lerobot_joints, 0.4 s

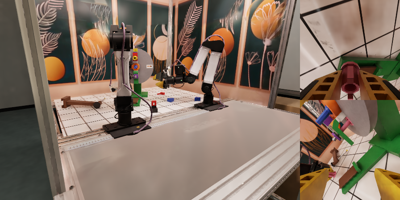R joints 42 80 12 62 1 42, 277 -71 148, 77 63 -12, 42 -63 -65, 70. L joints -27 81 48 -35 0 -100, 273 164 75, 33 -17 -93, 89 -26 37, 22. Camera -667 608 328, 80 -54 -26, -55 -83 0
{"right_j1.pos": 42.1, "right_j2.pos": 80.2, "right_j3.pos": 12.0, "right_j4.pos": 61.8, "right_j5.pos": 1.0, "right_j6.pos": 41.8, "right_grip.pos": 75, "left_j1.pos": -27.1, "left_j2.pos": 81.2, "left_j3.pos": 47.7, "left_j4.pos": -34.5, "left_j5.pos": 0.1, "left_j6.pos": -100.4, "left_grip.pos": 23}

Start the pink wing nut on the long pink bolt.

{"right_j1.pos": 42.1, "right_j2.pos": 80.2, "right_j3.pos": 12.0, "right_j4.pos": 61.8, "right_j5.pos": 1.0, "right_j6.pos": 41.8, "right_grip.pos": 75, "left_j1.pos": -29.9, "left_j2.pos": 72.5, "left_j3.pos": 37.5, "left_j4.pos": -11.9, "left_j5.pos": -0.4, "left_j6.pos": -99.5, "left_grip.pos": 12}
